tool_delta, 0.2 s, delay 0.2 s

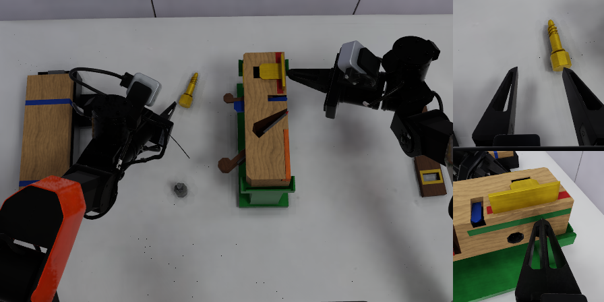R 110 769 377, -95 15 28, 28 0 96, 0. L -117 856 367, 36 55 75, 88 5 -46, 41. Camera 913, 0 95 30, 100 0 0

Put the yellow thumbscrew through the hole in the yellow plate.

R500500500500500500500 L482519499510504489501
